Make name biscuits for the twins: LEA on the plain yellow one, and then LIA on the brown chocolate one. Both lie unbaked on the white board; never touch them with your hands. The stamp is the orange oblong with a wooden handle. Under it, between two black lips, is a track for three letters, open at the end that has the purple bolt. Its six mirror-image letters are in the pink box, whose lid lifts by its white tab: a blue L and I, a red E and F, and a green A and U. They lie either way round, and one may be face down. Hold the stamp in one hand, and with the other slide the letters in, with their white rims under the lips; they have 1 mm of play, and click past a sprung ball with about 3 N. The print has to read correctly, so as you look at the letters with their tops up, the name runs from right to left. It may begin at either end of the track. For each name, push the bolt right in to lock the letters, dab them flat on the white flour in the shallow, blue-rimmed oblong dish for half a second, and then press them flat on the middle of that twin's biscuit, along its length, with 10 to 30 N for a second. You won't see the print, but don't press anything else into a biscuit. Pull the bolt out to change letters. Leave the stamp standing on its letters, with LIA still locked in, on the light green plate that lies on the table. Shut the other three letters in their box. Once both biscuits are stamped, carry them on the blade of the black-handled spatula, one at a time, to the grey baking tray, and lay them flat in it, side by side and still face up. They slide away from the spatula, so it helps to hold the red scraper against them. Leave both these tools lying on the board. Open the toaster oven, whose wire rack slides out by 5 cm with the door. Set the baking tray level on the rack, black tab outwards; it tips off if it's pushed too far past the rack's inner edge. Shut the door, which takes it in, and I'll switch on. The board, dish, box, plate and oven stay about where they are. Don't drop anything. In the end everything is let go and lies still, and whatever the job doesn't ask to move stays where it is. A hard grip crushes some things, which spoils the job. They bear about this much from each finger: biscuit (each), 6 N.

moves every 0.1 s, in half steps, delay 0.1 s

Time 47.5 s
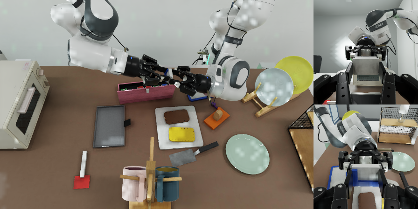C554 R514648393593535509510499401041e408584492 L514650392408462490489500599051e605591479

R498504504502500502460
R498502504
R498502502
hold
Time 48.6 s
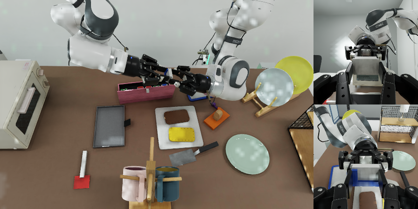C554 R514648394593536510510500401041e408584492 L514650393408462490490499599051e604591480

L500498498500500500514
L500500500500500500509
R502494496
R504490494 L500504500
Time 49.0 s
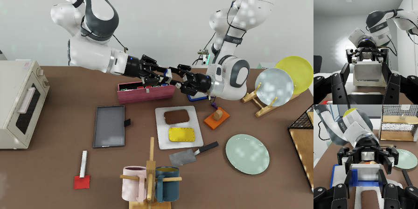C554 R513650394592537510511501401041e408584492 L514649393408462490489500599065e604590480

R504490494 L500506500
R504492494 L500506500
R504494494 L500506500
R504496494 L500504500
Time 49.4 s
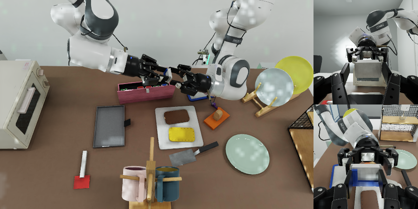C554 R513649394592537510511500401041e408584492 L514649393408463490489500599065e604590480

R504496494 L500504500
R504496494 L528514502
R504496494 L554526505
R504498496 L554524507
R504500496 L560526513510510494500
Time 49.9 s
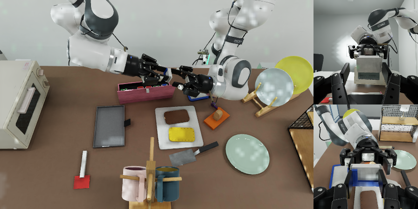C554 R513649394592537510511500401041e408584492 L517652392408464488488498599065e605590480

R504502498 L556528515520518488500
R494478502 L546526515528526482500
R484454506 L538520513532528479500
R472430510 L526512508532528479500
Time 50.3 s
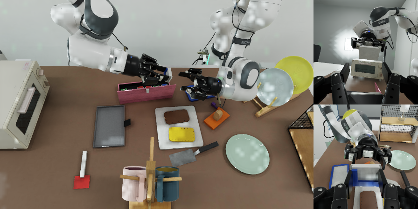C554 R513648394593536510511500401041e408584493 L526657393405470490494487599065e607590480

R464412517 L516508504528526476500
R460412521 L510508504524522478500
R456412525502500506490 L512510504526524476500
R454418527502500508490 L516514504528524476500
